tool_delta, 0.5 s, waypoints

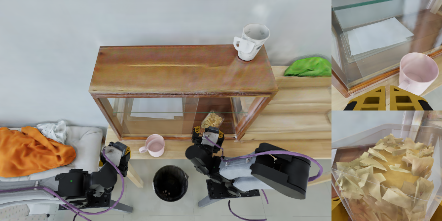R 168 798 349, 24 17 96, 97 1 -24, 75. L -169 722 241, 41 35 84, 90 1 -44, 0. Camera 889, -2 87 49, 100 3 0

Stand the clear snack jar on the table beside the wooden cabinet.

R488482408553501506470 L500500500500500500500
